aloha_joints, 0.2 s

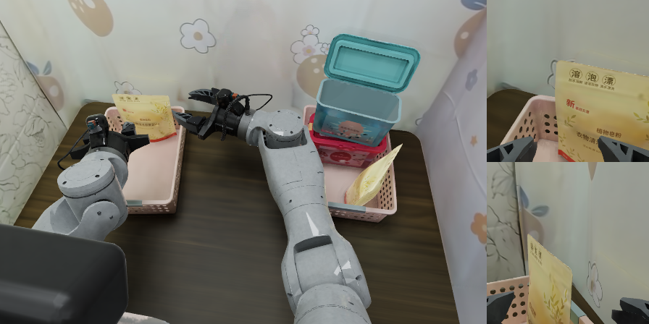R joints -53 -85 63 -55 21 -2 56, 544 115 151, 26 97 -3, 96 -26 -5, 65. L joints 97 -72 -69 -132 -39 38 68, 438 239 170, 84 37 -40, 41 -91 0, 37. Camera 47 -128 703, 54 11 -83, 18 -98 -2
[1.695, -1.248, -1.209, -2.298, -0.687, 0.657, 1.184, 0.47, -0.931, -1.480, 1.106, -0.965, 0.367, -0.038, 0.969, 0.83]

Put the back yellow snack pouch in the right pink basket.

[1.695, -1.250, -1.210, -2.298, -0.685, 0.658, 1.183, 0.48, -0.925, -1.482, 1.104, -0.960, 0.366, -0.042, 0.970, 0.83]
